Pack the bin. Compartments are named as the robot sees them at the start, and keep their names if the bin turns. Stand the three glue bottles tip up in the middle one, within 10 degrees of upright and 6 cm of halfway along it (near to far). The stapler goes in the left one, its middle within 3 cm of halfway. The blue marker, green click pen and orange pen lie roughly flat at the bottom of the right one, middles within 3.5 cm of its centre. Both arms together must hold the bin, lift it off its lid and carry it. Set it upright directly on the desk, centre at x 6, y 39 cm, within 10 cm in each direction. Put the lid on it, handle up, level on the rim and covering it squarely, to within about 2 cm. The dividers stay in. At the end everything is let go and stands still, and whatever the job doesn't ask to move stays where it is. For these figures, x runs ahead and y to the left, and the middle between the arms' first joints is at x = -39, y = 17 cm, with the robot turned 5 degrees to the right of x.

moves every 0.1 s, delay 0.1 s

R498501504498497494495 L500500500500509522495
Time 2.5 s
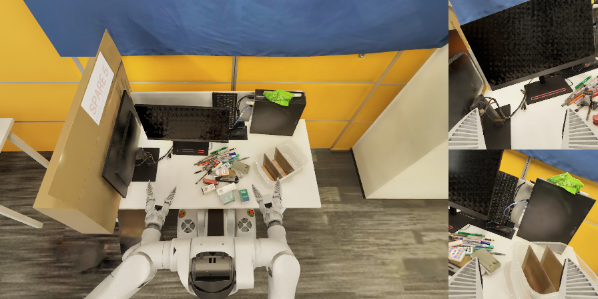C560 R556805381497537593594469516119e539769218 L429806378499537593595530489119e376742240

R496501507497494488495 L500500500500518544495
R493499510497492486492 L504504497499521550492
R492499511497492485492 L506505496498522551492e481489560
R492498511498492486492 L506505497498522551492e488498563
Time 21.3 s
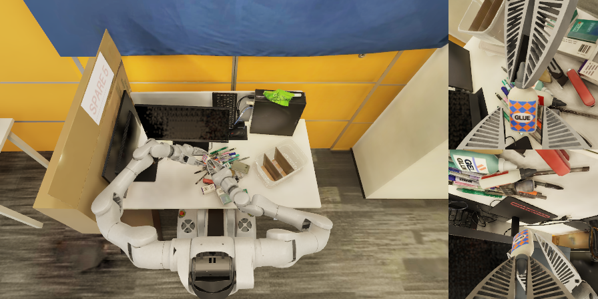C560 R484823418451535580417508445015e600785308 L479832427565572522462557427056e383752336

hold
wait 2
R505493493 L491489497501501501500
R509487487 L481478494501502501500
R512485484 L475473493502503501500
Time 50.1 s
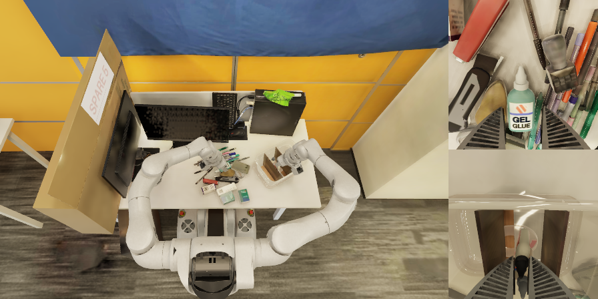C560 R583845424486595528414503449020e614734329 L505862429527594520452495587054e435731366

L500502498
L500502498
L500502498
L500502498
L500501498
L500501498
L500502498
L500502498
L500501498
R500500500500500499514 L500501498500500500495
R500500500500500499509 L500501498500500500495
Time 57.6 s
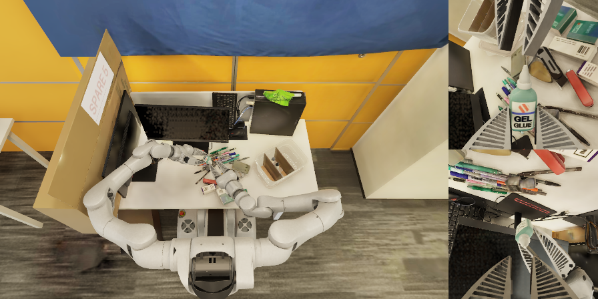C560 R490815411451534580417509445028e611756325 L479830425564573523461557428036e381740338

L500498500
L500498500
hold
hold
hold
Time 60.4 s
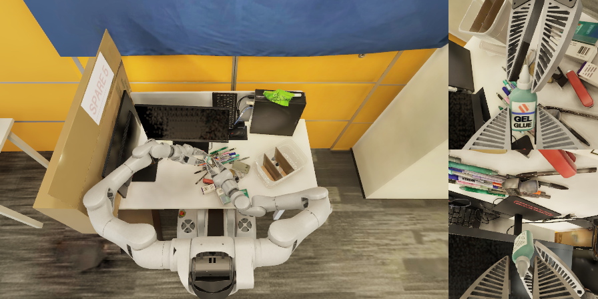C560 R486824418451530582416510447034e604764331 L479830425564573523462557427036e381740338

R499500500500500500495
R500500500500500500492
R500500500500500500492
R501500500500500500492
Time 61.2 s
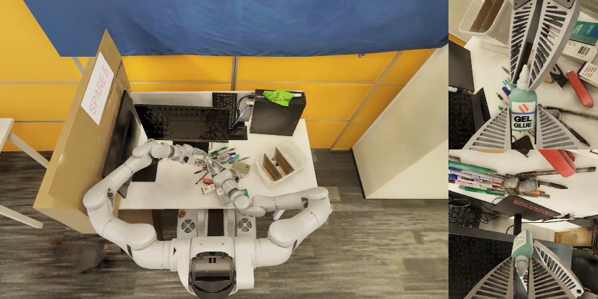C560 R485824418451529582416510446019e604764331 L479830425564573523462557427036e381740338

R500500500500500500495
R500500500500500500506
hold
hold
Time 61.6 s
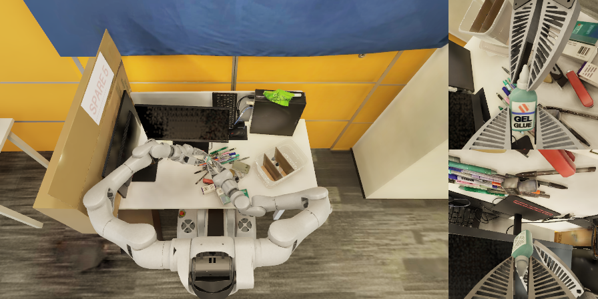C560 R485824418451529582416510446019e604764331 L479830425564573523462557427036e381740338

hold
L500500500500500500519
L500500500500500500519
L500500500500500500512
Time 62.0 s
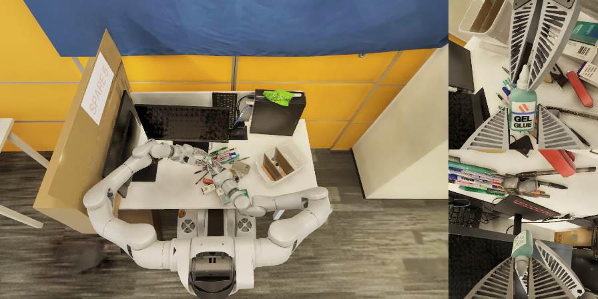C560 R485824418451529582416510446019e604764331 L479830425564573523462557427047e381740338

hold
hold
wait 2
R513487489498500499500 L487486496
R526475478496500498500 L474472492
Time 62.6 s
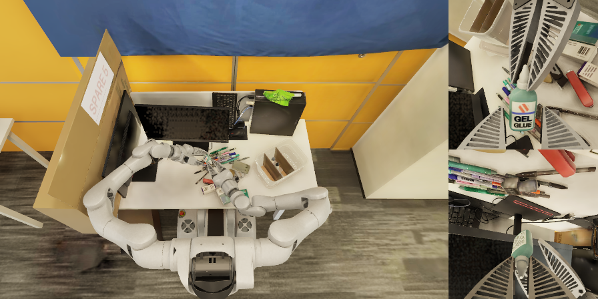C560 R486823417451530582416509446019e605763330 L478829425564573523462557427053e380739337

R533478494493501496500 L474478500504497499500
R535486514491501495500 L480491508507495498500
R534486522491501494500 L481500507508494498500
R522486518496501496500 L487502504505496499500
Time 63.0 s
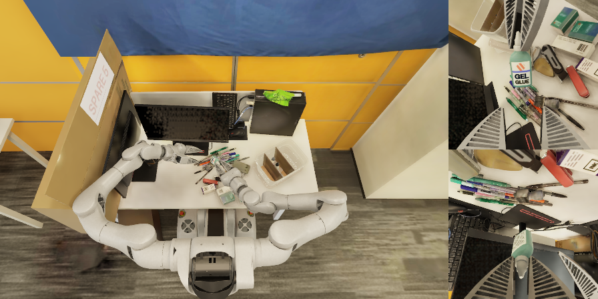C560 R498819414453544577416507445019e614752323 L470822426565570531467562429053e375735330

R520486517496500497500 L490507505504496499500
R526491517491500496500 L491508510507495498500
R532485525491501494500 L489511510508494498500
R522488519495501496500 L493510504504497499500
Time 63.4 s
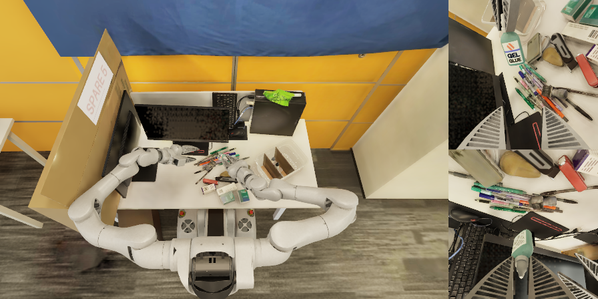C560 R507816420456555571417504445019e616744321 L466823429564564542474570433053e373736325

R522489517496501496500 L493510504504497499500
R528493515491501495500 L492508510507495498500e497510491
R534488521491501494500 L490512509507494497500e497512490
R522489516495500496500 L494515500503496498500
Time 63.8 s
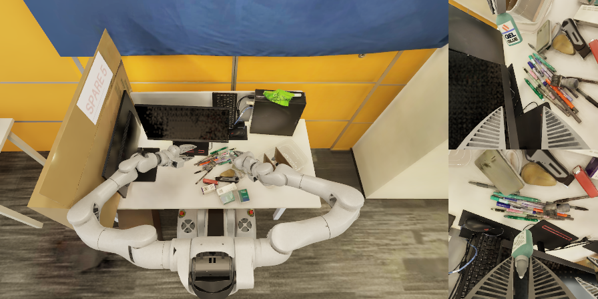C560 R517814426461566564416503446019e617738323 L463825434563558552480577439053e372738322

R523491511495500496500 L492512502504496499500
R531493507492501496500 L490508507507495498500
R537490511492501495500 L488511507507495498500
R524492508495501497500 L492509503504497499500
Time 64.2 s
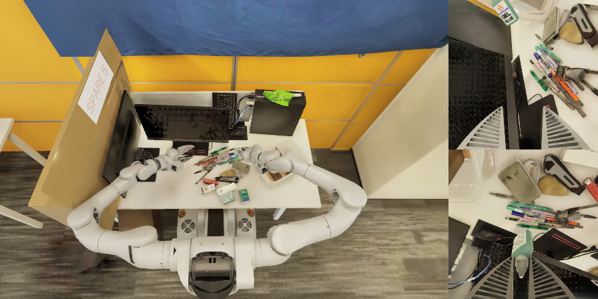C560 R528812430465575557416502446019e616733325 L459828436561551561487582444053e371741320

R524493504496501497500 L490508503504496499500
R531494499494500496500 L486507505507495498500
R537492500493501496500 L485509504507494498500
R524494501496501497500 L489508502504496499500
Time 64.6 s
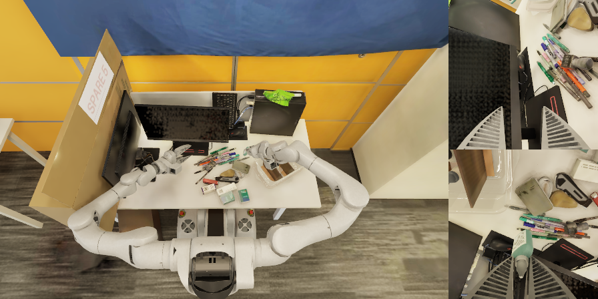C560 R540810430469581550416501446019e616730326 L455830439558543569493587451053e371743319

R523495498496501498500 L488506500504497499500
R530496492495500498500 L484504501507495498500
R538494493495501496500 L481507500507494498500e499513490
R526495497497501497500 L487507499504497499500e500511492
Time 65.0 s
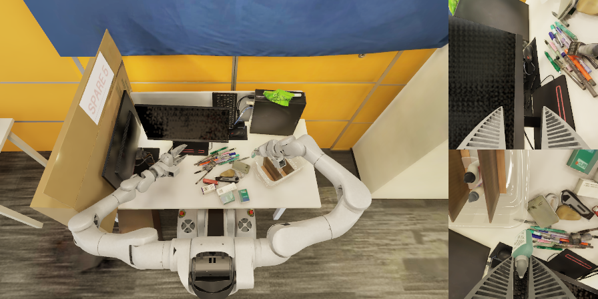C560 R550810427472586543415500447019e616728325 L449830441554535576499591459053e371745317

R525495496498501498500e502502496 L486513492503497499500
R532496491496501497500 L481504495506495498500
R539504485494501496500 L475504496507494498500
R525501492497501498500 L484505496504497499500
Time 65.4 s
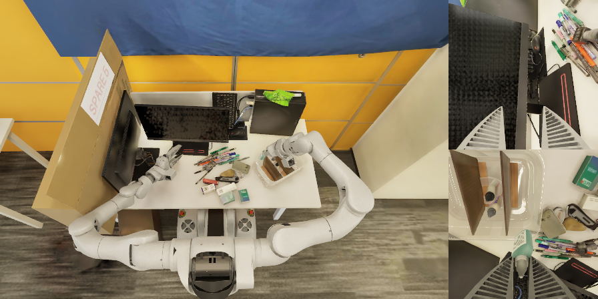C560 R562809424476589538415500447019e617728324 L442831440550527582504594467053e370749314

R524496495498501498500 L482504494504497499500
R532496492496501497500 L476499493507495498500
R535496491495501497500 L474502491506495498500
R525496495497501498500 L482503493504497499500
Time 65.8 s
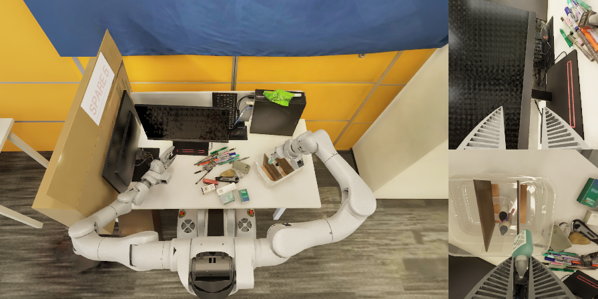C560 R572809420479592533415499448019e618728322 L433830438545518588509596475053e370750312

R521496496498501498500 L485502494504498499500e500507492
R521497495498501498500 L487500494504498499500e500508492
R519498495498501498500 L489508490502498499500
R516499495e501491497 L492504493502498499500
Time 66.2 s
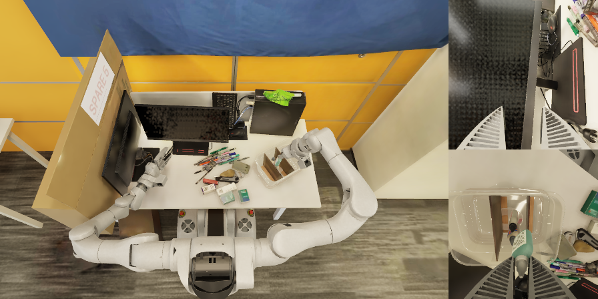C560 R580808417481594530414499448019e618727321 L425830437541512590511598482053e370752310

R514500496498500498500e500490497 L494500497
R511486508 L495500498502499500500
R509494503 L495500498
R508499499499501499500 L497501498501499499500
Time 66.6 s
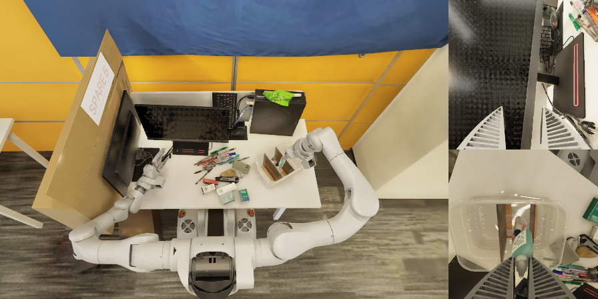C560 R584807416482594528415499448019e618725321 L422830436539509592512598485053e370753309

R508500498 L498501498
R507500497 L498501498501500499500
R509501497e500490497 L497500498501499499500e501506495
R508501497499500499500e500487498 L498501497e501506494
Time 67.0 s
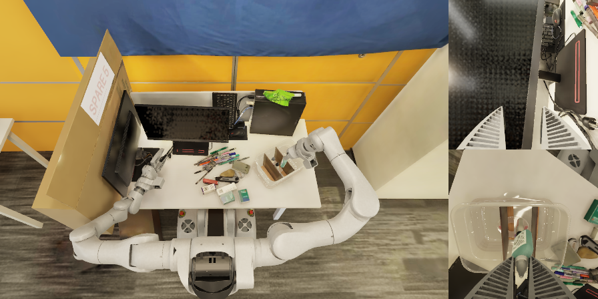C560 R587809414483595526414498449019e618724320 L420829436537507592514598487053e370754309

R502485510 L502508493
R500492506 L503505496
L503501499
L503501499
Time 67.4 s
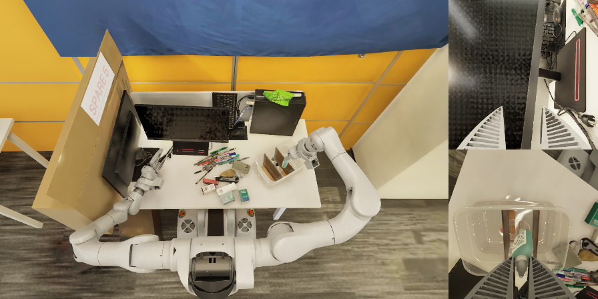C560 R588807415483595526414499449019e618721319 L419830435537507593514598487053e370755307

L503501499
L502500499
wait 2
R500515501499500498500
R500530501499500497500
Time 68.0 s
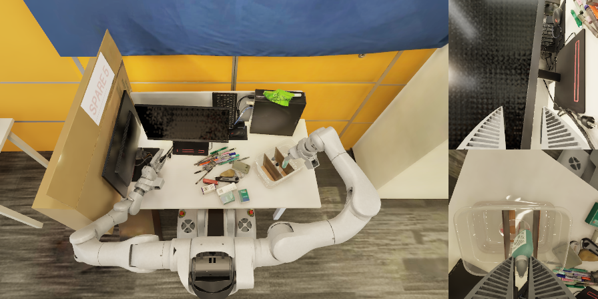C560 R588808415484595527414500449019e618722320 L420830435537507593514598487053e370755307

R499541496498500497500
R499529495
R498529495
R498535497e499503502
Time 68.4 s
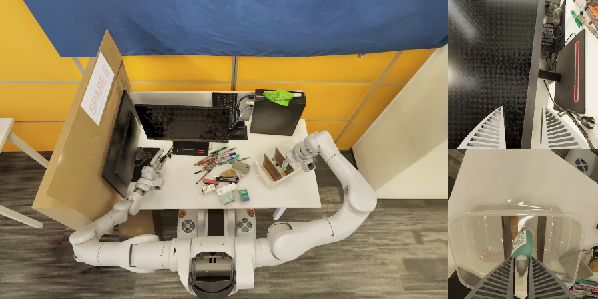C560 R588819416487596526414503449019e618724321 L420830435537507592514598487053e370755307

R499540496e499503503
R499520503
R499521500
R499525497
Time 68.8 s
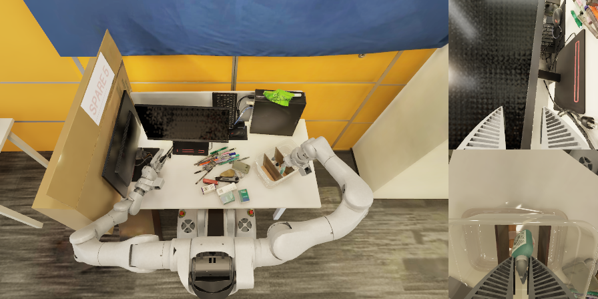C560 R588831416487596526414503449019e618725322 L420830435537507592514598487053e370755307

R499525496
R500520496
R500517496
R500514496
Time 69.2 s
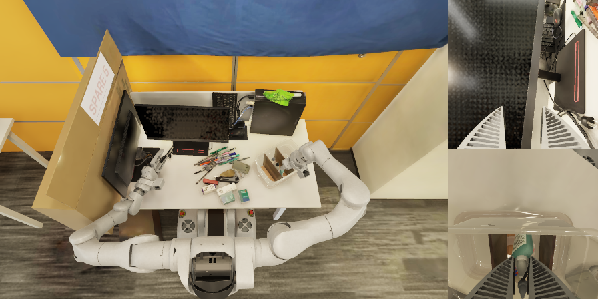C560 R588838416487596526414502449019e617727323 L420830435537507592514598487054e370755307

R500512496
R500510497e499496504
R500509497e499495504
R499501505
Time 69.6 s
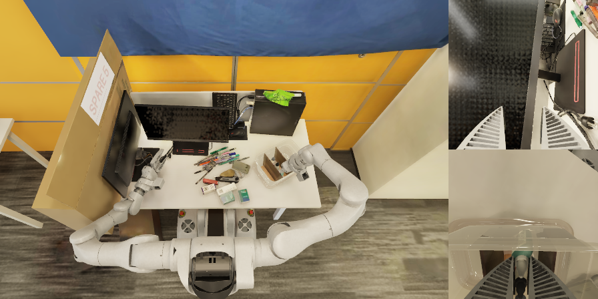C560 R588843414487596525414502449019e617727323 L420830435537507592514598487054e370755307

R499503503
R500507499
R500507497
R500505497
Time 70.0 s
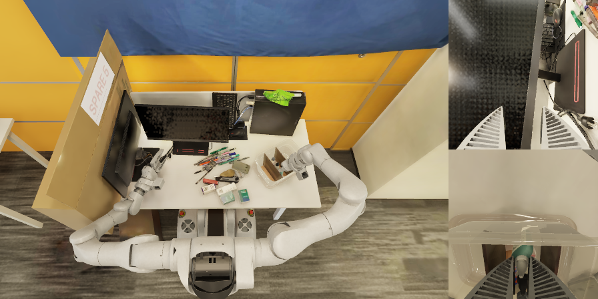C560 R588844416487596526414502449019e617727324 L420830435537507592514598487054e370755307

R499503497
R499503497
R499503497
R499503497
R499502498
hold
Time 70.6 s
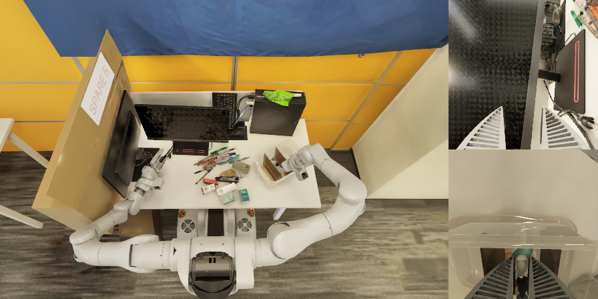C560 R588845415487596526414502449019e617727324 L420830435537507592514598487054e370755307

hold
hold
R500500500500500500514
R500500500500500500509
hold
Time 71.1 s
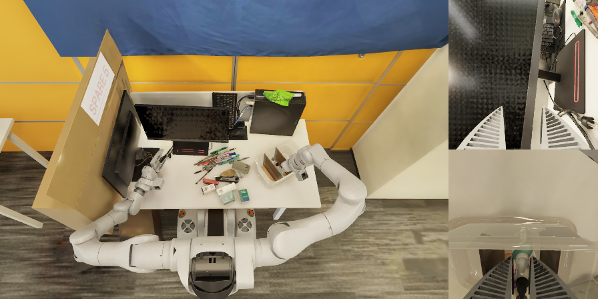C560 R588845415487596525414502449026e617727324 L420830435537507592514598487054e370755307

hold
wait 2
R500475500
R500451500
R488445506500505501500
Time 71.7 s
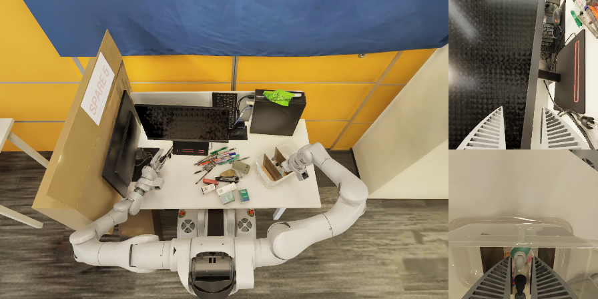C560 R588840413487596524414501449028e617725324 L420830435537507592514598487054e370755307

R476451510500510502500
R470474507500512503500
R468493507499513503500
R471501506499512502500
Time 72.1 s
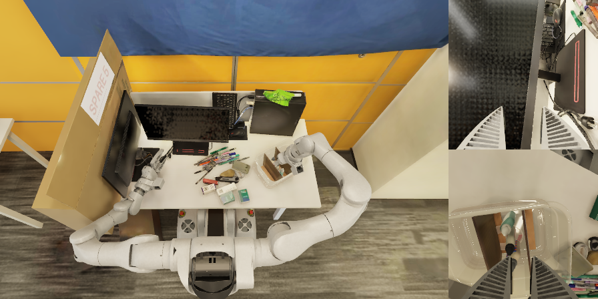C560 R577825415487596525407497463028e616721326 L420830435537507592514598487054e370755307

R472502507499512502500
R467502507499513503500
R470501507500511503500
R469501507500511503500
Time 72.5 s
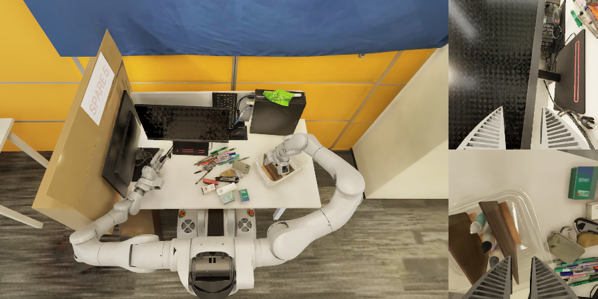C560 R565826417488596525402492481028e613719331 L420830435537507592514598487054e370755307

R466502507499513503500
R469502507499512503500
R469502506500512503500e493507512
R466501506500513503500e492508513
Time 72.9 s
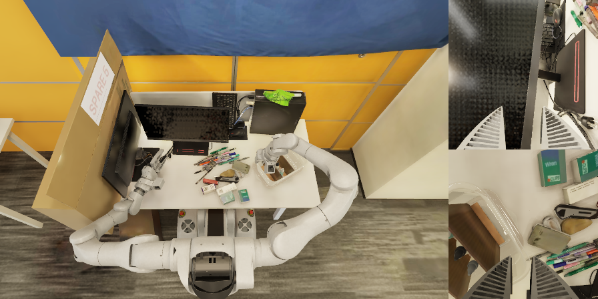C560 R552827419488596526401488500028e610719336 L420830435537507592514598487054e370755307

R469505503499512503500
R469504505499512503500
R465502506499513504500
R468502505499511503500
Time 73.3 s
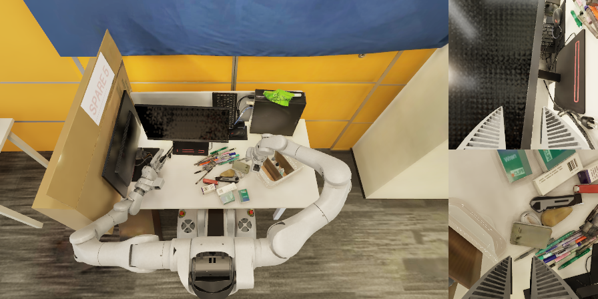C560 R539828421488596527403483519028e606721342 L420830435537507592514598487054e370755307

R468503505499511503500
R465503506499513503500e484511518
R469503505499512503500e485512516
R469507501498512503500
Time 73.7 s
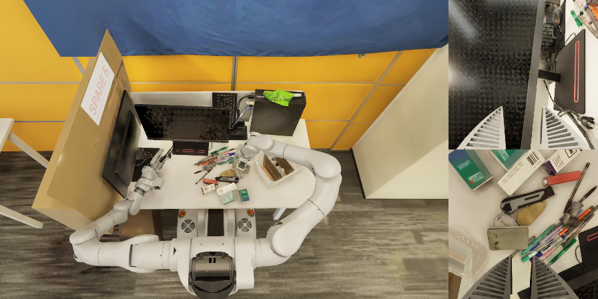C560 R526829423489596527409479536028e599723349 L420830435537507592514598487054e370755307

R465504504499513504500
R468502505500512503500
R469503504499512503500
R465503505499513504500
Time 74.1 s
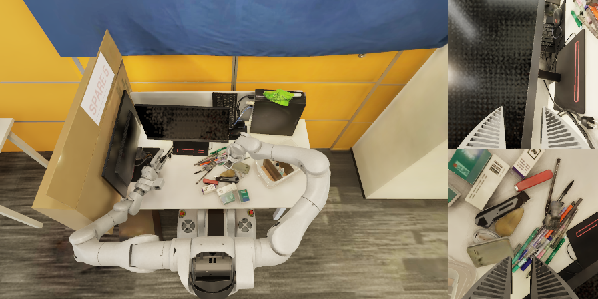C560 R513830424489596527418476553028e591727355 L420830435537507592514598487054e370755307

R469503505500512503500e476516514
R468505505499512503500e474518513
R467508504498514504500
R469507504499512503500
